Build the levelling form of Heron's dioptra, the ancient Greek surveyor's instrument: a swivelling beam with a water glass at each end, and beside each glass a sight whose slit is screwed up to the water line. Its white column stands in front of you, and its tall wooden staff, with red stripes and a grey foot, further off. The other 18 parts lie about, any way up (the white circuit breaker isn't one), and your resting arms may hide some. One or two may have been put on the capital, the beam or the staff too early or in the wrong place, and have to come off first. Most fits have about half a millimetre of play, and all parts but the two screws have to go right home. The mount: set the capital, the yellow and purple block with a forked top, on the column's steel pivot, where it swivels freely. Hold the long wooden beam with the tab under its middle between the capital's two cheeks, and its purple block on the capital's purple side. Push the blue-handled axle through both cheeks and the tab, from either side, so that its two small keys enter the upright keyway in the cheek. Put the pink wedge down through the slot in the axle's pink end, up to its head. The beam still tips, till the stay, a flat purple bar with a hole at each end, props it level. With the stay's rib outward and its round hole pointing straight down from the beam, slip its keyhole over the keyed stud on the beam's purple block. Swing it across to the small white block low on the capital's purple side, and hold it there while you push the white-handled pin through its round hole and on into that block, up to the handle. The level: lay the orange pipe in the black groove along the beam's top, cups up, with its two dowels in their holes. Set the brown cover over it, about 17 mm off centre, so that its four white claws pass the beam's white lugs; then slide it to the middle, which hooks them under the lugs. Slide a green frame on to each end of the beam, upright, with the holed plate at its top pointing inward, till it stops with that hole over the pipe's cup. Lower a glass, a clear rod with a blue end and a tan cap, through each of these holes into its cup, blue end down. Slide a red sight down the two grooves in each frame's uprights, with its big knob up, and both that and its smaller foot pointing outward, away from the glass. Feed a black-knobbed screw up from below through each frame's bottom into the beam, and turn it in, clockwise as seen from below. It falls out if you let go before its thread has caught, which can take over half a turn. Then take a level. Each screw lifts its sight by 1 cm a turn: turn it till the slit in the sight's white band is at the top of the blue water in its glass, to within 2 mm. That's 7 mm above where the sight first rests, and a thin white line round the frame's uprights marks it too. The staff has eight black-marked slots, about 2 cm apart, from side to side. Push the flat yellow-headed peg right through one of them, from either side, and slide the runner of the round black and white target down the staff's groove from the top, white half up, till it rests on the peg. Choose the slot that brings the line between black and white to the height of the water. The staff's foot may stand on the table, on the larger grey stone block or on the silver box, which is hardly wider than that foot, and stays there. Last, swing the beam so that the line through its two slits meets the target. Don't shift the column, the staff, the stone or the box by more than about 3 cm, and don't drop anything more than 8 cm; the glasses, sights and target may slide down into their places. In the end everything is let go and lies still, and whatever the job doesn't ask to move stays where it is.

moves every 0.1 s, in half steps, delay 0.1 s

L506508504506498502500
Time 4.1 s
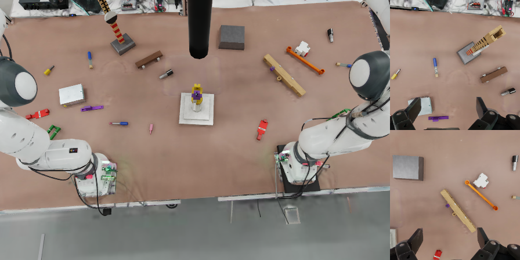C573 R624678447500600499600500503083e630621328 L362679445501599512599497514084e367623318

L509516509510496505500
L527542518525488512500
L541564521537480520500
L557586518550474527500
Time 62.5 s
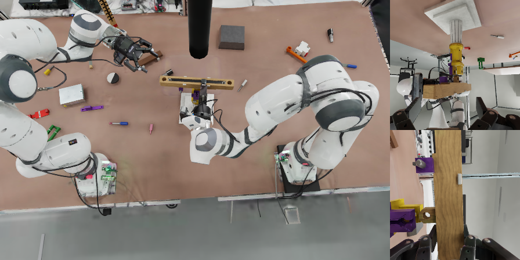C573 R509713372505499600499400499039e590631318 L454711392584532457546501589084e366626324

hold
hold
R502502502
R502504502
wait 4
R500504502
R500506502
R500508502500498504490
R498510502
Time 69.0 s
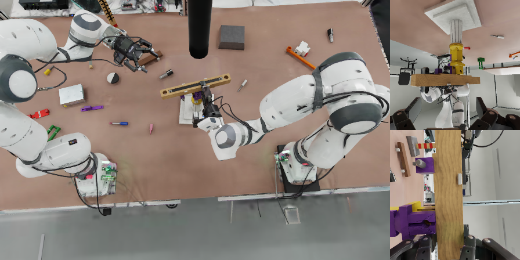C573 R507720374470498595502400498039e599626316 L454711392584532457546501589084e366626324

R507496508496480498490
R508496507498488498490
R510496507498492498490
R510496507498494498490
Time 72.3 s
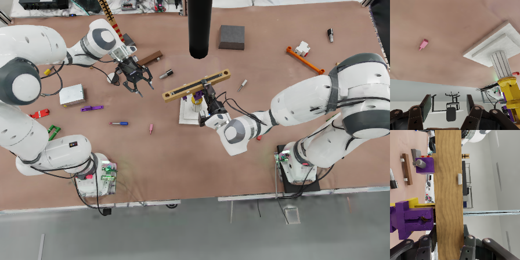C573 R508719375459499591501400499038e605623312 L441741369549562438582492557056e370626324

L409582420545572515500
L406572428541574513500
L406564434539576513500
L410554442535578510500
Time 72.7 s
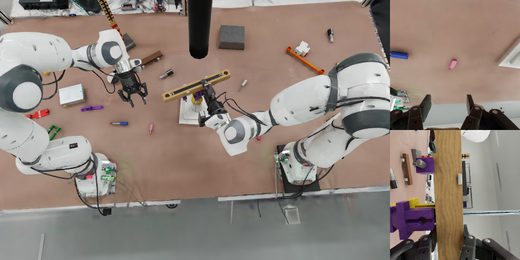C573 R508720375459499591501400499038e605623312 L427754359520576438597491520056e373624319

L411548450534582508500
L414540458532584504500
L418536465528584504500
L424528469524584502500
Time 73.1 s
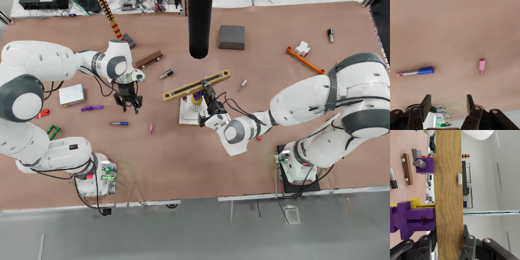C573 R508720375459499591501400499038e605623312 L415762353493584446597494478056e376622313

L428524473522586501500
L433520478520588501500
L439518482518588501500
L445514482514588501500
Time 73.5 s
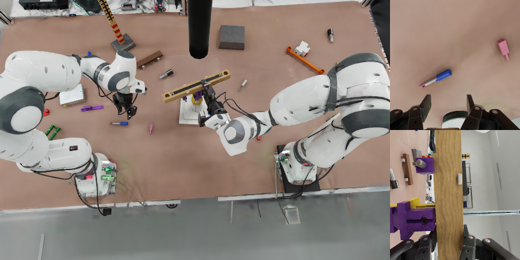C573 R508720375459499591501400499038e605623312 L406766351472588461579497438056e379620307

L451512485512588499500
L457510485508590499500
L461508485508590501500
L467506486506584500500
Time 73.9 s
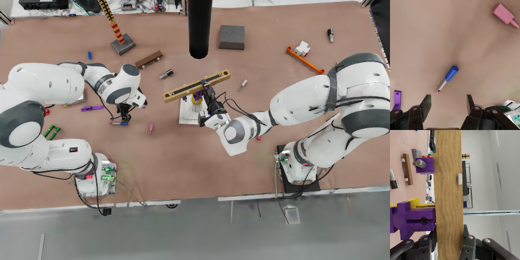C573 R507720375459499591501400499038e605623312 L400769349460589478544498410056e381619299

L473504488506576500500
L477500490506560500500
L478498493506544500500
L482496497506528500500
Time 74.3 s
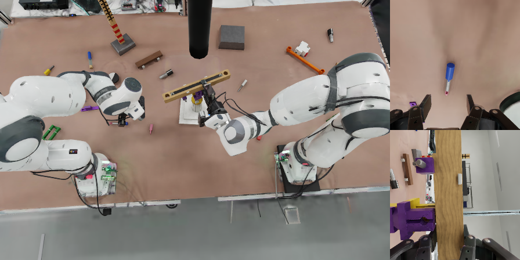C573 R507720375459499591501400499038e605623312 L398770348456589492511497401056e382619293

L486496499506518500500
L488496499506512500500
L490498497506508500500
L490498497506506500500
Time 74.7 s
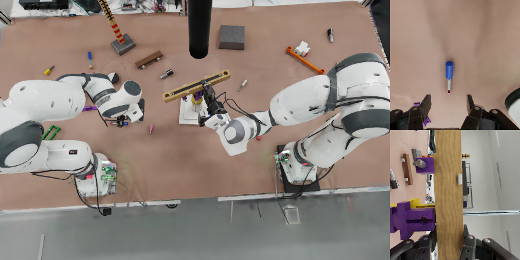C573 R507720375459499591501400500038e605623312 L397770348455589495504497400056e382619290

L490498497506506500500
L490498497506506500500
L490496499506504500500
L492496501
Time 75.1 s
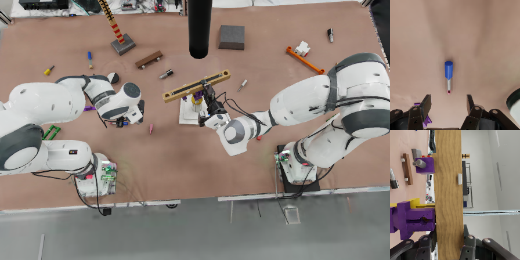C573 R508720375459499591501400500039e605623312 L397770347455589498502498400056e383619288

L496496502
hold
L506502498
L506504496
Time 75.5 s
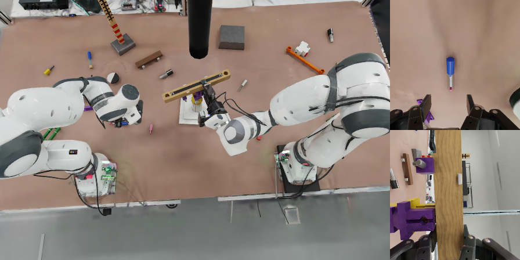C573 R508720375459499591501400500039e605623312 L395769348454589501501501400056e383619285

L506504496
L506504496
L506504496
L506504496
L506504496
L510508497
L514512497496500498500
L524524498494500498500
L534534498492502497500
L542544503492502497500
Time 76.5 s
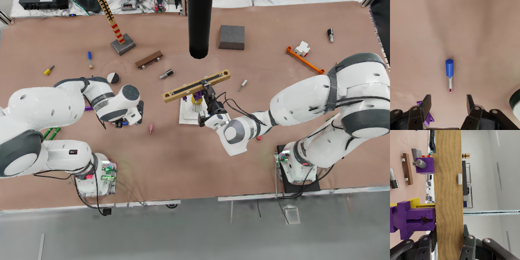C573 R508720375459499591501400500039e605623312 L397770347455589501499500400056e383619287

L548552507490500497500
L542558509490498495500
L534560508490498495500
L520558507492496495500
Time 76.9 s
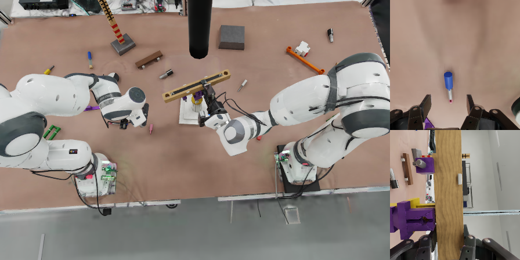C573 R508720375459499591501400499039e605623312 L402776347455589500496498400056e383620298

L508554507494496498500
L497548508496494498500
L491544509498494498500
L491538511
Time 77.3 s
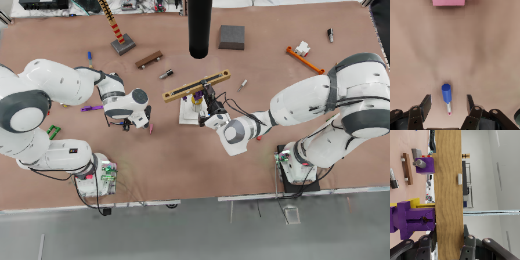C573 R508720375459499591501400500039e605623312 L403782346456590498495495400056e381622311

L491532511
L495524512
L497520512
L499514512
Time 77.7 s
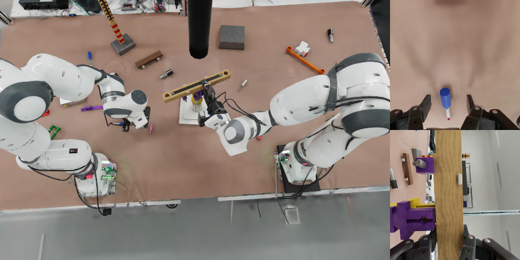C573 R508720375459499591501400500039e605623312 L401786346456590496496494400056e380624317

L499512512
L501510512
L499510512
L501510508
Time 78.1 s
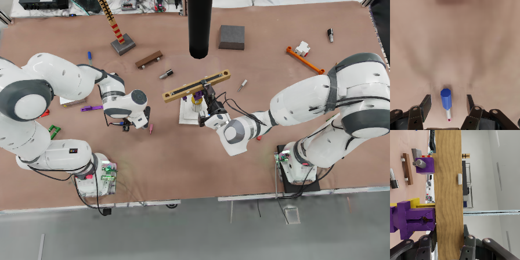C573 R508720375459499591501400500039e605623312 L401786347456590497496495400056e380624318

L500508504
L500506502
hold
hold
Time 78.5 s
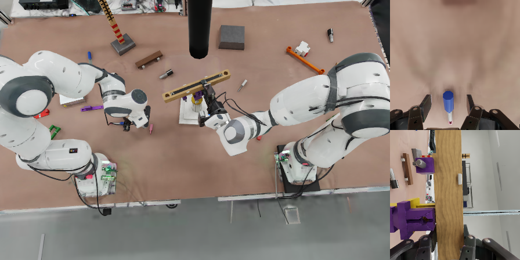C573 R508720375459499591501400500038e605623312 L401788347457590496498495400056e379625321

hold
hold
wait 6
L500496500502502500460
L500496500502502500460
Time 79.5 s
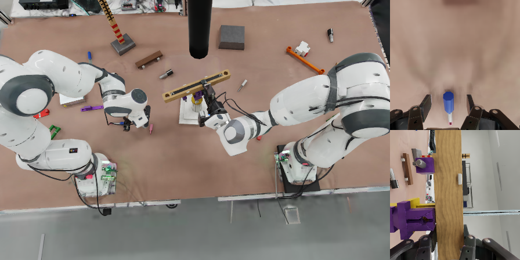C573 R508720375459499591501400500038e605623312 L401788347457590496498494400056e379625321

L500496500502502500460
L498496500502500500460
L498496500502500500476
L498496500502500500483
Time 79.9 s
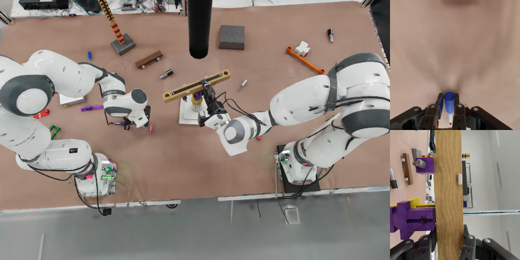C573 R508720375459499591501400500038e605623312 L401788348457590496498495400017e379625321

L498496500502500500483
L498496500500500502483
L496496498
L496498498
L496498498
L496498496
L496498498
L496498498
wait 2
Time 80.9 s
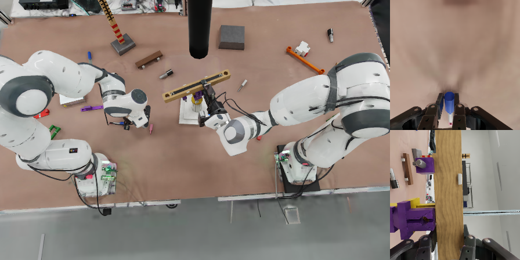C573 R508720375459499591501400500038e605623312 L401788348457590497497495400017e379625321

hold
hold
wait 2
L502494498
L502486500
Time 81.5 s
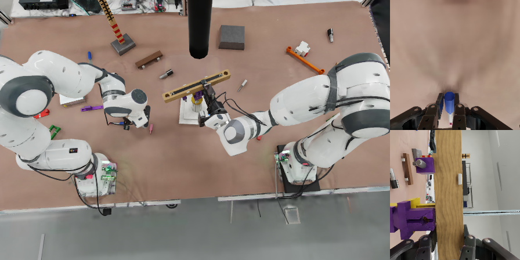C573 R508720375459499591501400500038e605623312 L401787347456590496498495400017e379625320

L502466502500498500490
L499448508500498500490
L497422520502488500490
L490404529504478502490
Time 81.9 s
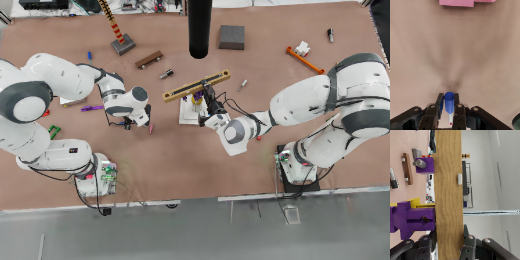C573 R508720375459499591501400500038e605623312 L403783346457590493502493400017e380623314

L495394546504462502490
L502388560504450504490
L525390574502438502490
L545398581498430502490
